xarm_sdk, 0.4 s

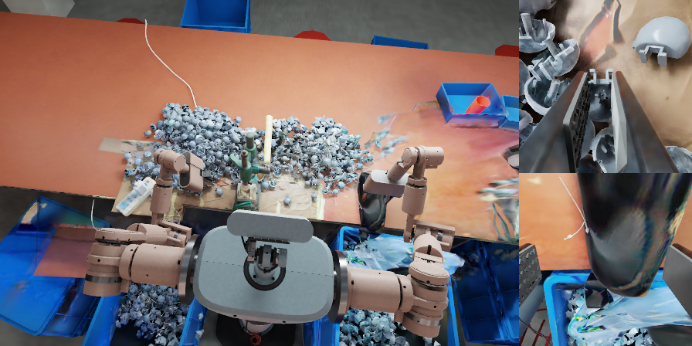R 424 -426 123, -1 -1 -100, -3 -100 1, 82. L 468 277 35, 21 -39 -90, -97 -16 -16, 14. Camera -146 12 1259, 49 3 -87, 11 -99 2
right.set_servo_cartesian([424.3, -426.3, 123.0, 179.7, 0.4, -1.8])
right.set_gripper_position(848)
left.set_servo_cartesian([468.5, 277.5, 35.1, -170.0, -24.6, -84.9])
left.set_gripper_position(140)

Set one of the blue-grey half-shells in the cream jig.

right.set_servo_cartesian([424.5, -426.3, 123.0, 179.7, 0.4, -1.9])
left.set_servo_cartesian([468.6, 277.2, 35.2, -170.0, -24.7, -85.0])
left.set_gripper_position(0)
